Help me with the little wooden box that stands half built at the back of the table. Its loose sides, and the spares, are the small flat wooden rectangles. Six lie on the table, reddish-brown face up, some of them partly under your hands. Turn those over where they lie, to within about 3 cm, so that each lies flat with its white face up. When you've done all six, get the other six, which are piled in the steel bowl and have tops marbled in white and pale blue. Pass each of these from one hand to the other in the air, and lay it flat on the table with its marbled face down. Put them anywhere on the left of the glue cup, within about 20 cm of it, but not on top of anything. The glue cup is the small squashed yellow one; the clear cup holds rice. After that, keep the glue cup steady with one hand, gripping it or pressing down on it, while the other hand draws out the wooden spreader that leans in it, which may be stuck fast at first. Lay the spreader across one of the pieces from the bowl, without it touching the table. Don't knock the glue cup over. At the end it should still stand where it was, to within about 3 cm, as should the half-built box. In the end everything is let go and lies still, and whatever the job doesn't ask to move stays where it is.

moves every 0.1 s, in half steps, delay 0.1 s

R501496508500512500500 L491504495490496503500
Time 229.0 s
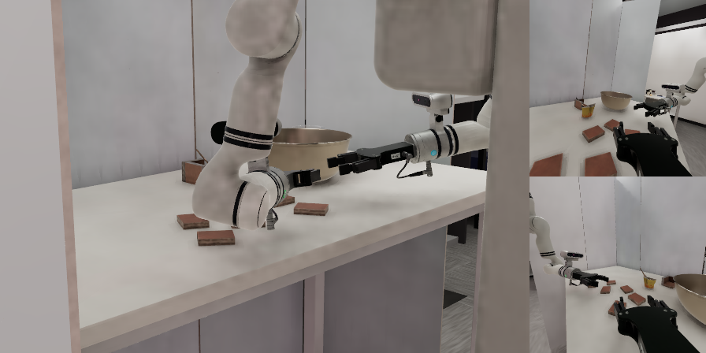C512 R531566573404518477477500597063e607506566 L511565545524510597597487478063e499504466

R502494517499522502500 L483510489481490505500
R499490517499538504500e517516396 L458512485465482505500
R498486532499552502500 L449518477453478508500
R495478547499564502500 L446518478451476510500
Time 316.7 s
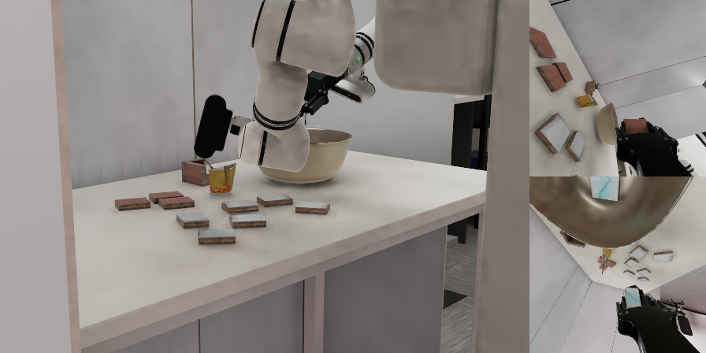C512 R508541581432551448572536441051e603493589 L498546570497506600534406507056e508506450

R539542628600466506500 L424592467436498574500
R534550627601458499500 L427584470435506571500
R533556626600452493500 L432580474436510564500
R531562622595448484500e486488512 L438566479442516556500
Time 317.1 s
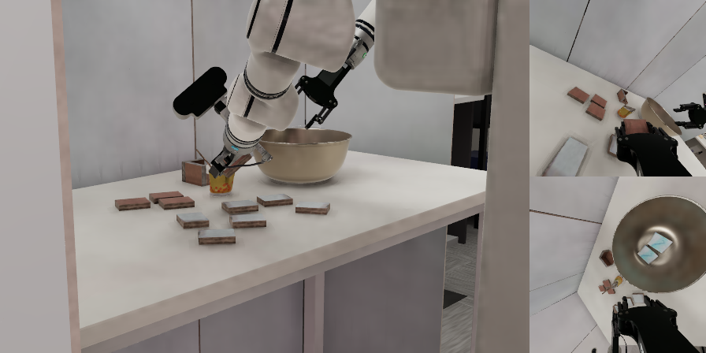C512 R515550607440577477579562503046e607488595 L483565564483546587575448541056e505503445

R529568615590444477500e479496504 L447558483446520549500
R523582593583440469500 L454546487454520538500
R520594580578440463500 L463536491464518530500
R507578549552456473500 L475530493478512518500
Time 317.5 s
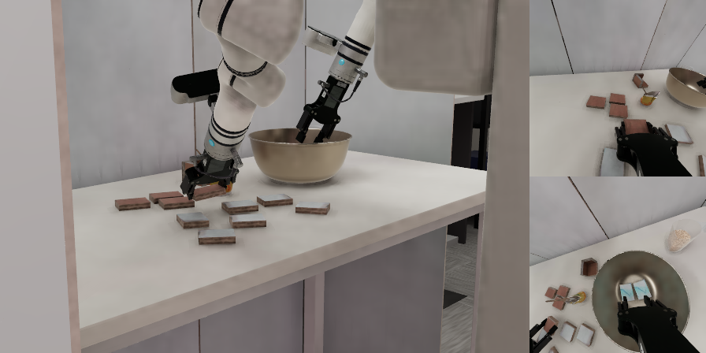C512 R522567629460591511571523567046e603487596 L473577561475568569590490542056e493500453

R499558520531474484500 L487524497488506508500
R498538506515488491500 L495520496495502503500
R497522498 L502514501
R497508500 L504508501e495498506
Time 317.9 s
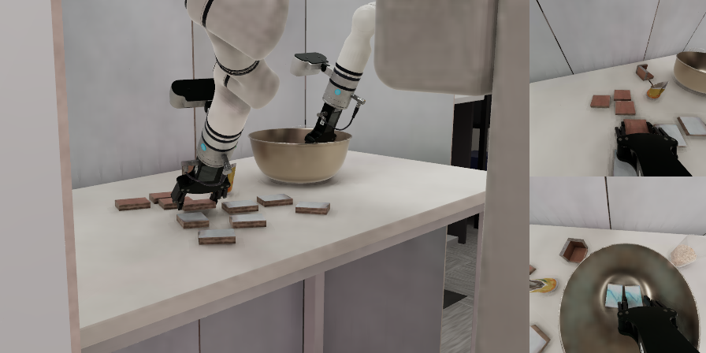C512 R522577634467591524559500581046e597489594 L470581560473572565592500538056e490499458

R503504500 Le492496504
hold
hold
hold
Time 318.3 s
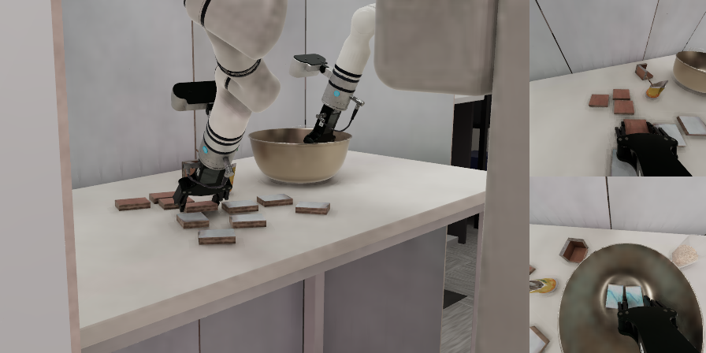C512 R522578633467591524559500581046e597489593 L470582560474572565592499538056e489499459

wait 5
L500500500500500500514
R501502498 L501500498500500500506
R501504498 L501500498500500500505
R503508500
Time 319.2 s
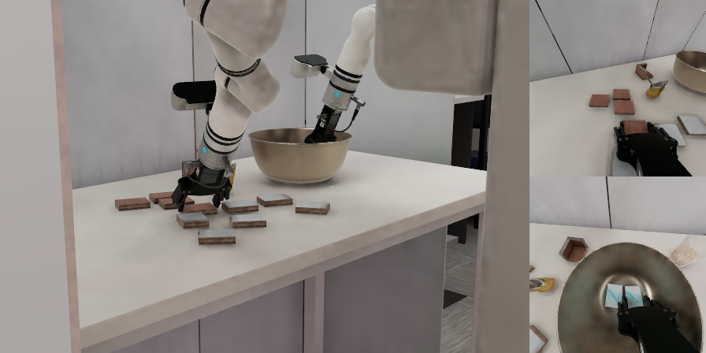C512 R522578634467591524559500581046e597489593 L470582560474572565592499538061e489498458

R501512498 L501490498
R501514498 L501480498501500498500
R500512497 L519460502520492485500
R497508498 L535446505537482473500
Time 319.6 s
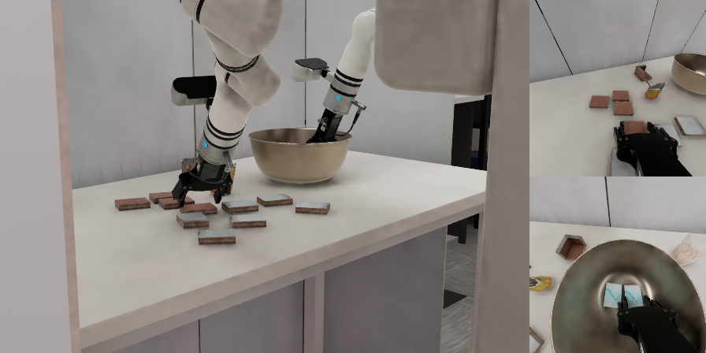C512 R523580634467591524559500581046e596489593 L471578560475570567592496539061e490498456

R501508496498498499494 L549442503551478459500
R504508495498500499494 L557440505558478449500
R505508497498502499488 L559440503556482445500
R507508498498500499488 L559442503553486443500
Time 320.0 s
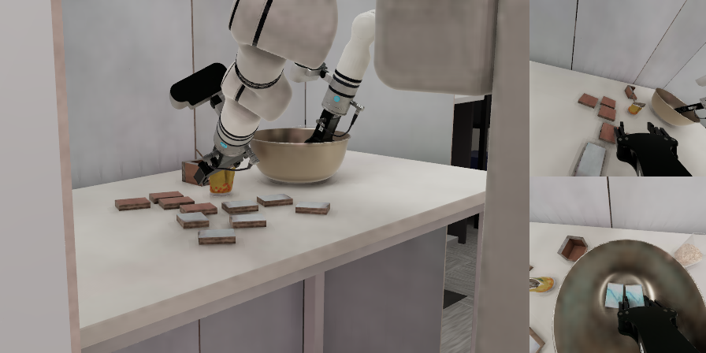C512 R521580634466591524558500581041e596489593 L481566562482548586579454542061e503502444

R508496496498502499488 L553442504551492443500
R509484495496504499488 L552442506548496443500
R503446490477518513488 L548444507544500448500e520510516
R497410488460536524488 L548446507541504451500e517514527
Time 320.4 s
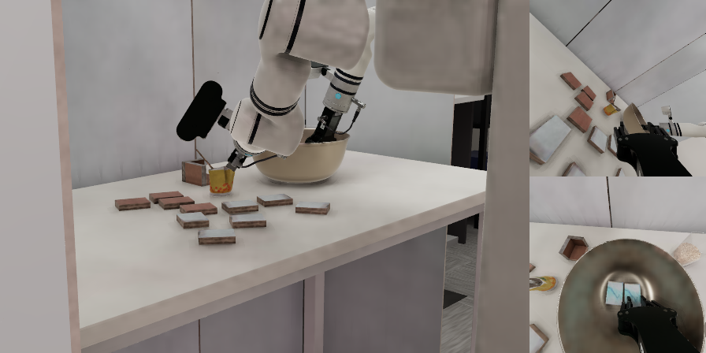C512 R522577632465591521560505580026e598489593 L493554563492520598549415522061e510504442

R495398471445548528488 L543454506534506458500
R490398448432552530489 L539456508531508461500
R481410424428550527491 L532462508525508469500
R480426410425548520493e511516486 L527468508520508475500
